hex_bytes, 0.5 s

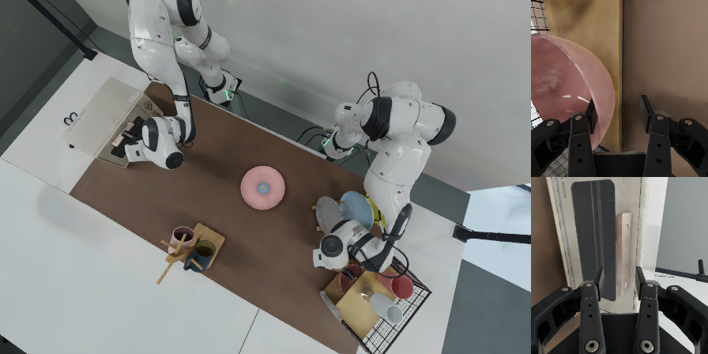R -595 769 349, -81 41 43, -36 -91 19, 41. L 342 913 -222, 38 84 -39, -58 55 60, 50. Camera 967, 0 98 22, 100 0 0

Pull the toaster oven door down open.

80280BA347FF7FB7FB8AA7FD7884F97D58018016DA
